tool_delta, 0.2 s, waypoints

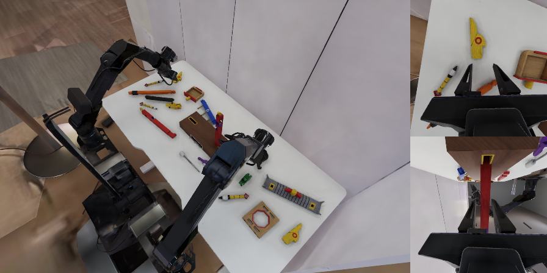R 78 781 530, -58 43 69, -77 0 -64, 35. L -188 844 992, 26 87 42, 85 0 -52, 47. Camera 900, 0 82 57, 100 0 0

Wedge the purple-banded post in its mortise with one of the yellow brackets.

R500500500500500500501 L503494508501499499499
